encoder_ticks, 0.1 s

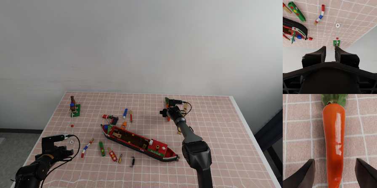R joints 12 138 -116 -17 39 27, 603 -212 47, 57 -6 -82, -8 -100 1, 52. L joints 15 51 -41 -6 41 6, 254 344 216, 68 12 -72, -18 98 0, 20. Camera -43 -37 890, 70 2 -71, 3 -100 0
2188,3622,726,1853,2488,2352,52,2220,2625,1582,1984,2511,2112,20

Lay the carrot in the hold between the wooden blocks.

2183,3668,695,1852,2472,2353,52,2220,2625,1581,1984,2511,2112,21
